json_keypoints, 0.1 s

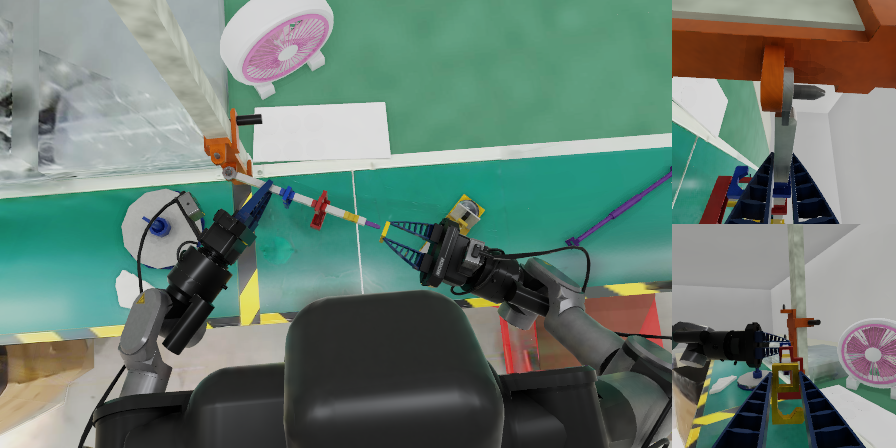R 270 -106 181, 41 88 24, 91 -42 -2, 26. L 365 102 182, 77 -63 -1, 6 6 100, 14. Camera 129 3 1147, 17 -1 -99, -8 -100 0
{"right": {"points": [220.1, -211.5, 152.4, 248.9, -96.6, 181.8, 290.3, -115.7, 180.8]}, "left": {"points": [272.3, 177.9, 183.1, 366.1, 102.8, 199.0, 363.9, 100.7, 164.8]}}

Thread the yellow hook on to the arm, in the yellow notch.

{"right": {"points": [222.0, -208.4, 152.3, 262.5, -98.8, 181.5, 280.7, -107.2, 181.1]}, "left": {"points": [272.1, 177.9, 183.1, 365.6, 102.5, 191.9, 364.4, 101.2, 172.0]}}
